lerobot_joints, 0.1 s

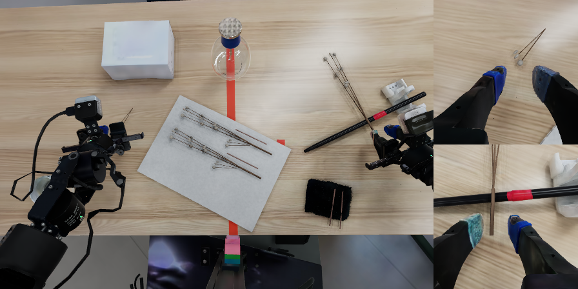R joints 4 49 -22 52 36 30 -1, 303 -326 46, 66 24 -71, 34 -94 0, 23. L joints -11 -42 35 76 -56 22 26, 325 268 47, 58 10 -81, 16 -99 0, 27. Camera 146 -4 701, 20 5 -98, -1 -100 -6
{"right_j1.pos": 4.0, "right_j2.pos": 48.7, "right_j3.pos": -21.8, "right_j4.pos": 51.5, "right_j5.pos": 35.6, "right_j6.pos": 29.9, "right_j7.pos": -0.8, "right_grip.pos": 25, "left_j1.pos": -10.9, "left_j2.pos": -42.3, "left_j3.pos": 35.4, "left_j4.pos": 76.0, "left_j5.pos": -55.9, "left_j6.pos": 22.5, "left_j7.pos": 26.2, "left_grip.pos": 30}

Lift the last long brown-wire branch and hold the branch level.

{"right_j1.pos": 5.6, "right_j2.pos": 47.4, "right_j3.pos": -22.7, "right_j4.pos": 49.1, "right_j5.pos": 34.5, "right_j6.pos": 30.6, "right_j7.pos": 0.2, "right_grip.pos": 26, "left_j1.pos": -10.9, "left_j2.pos": -42.3, "left_j3.pos": 35.4, "left_j4.pos": 76.0, "left_j5.pos": -55.9, "left_j6.pos": 22.5, "left_j7.pos": 26.2, "left_grip.pos": 31}
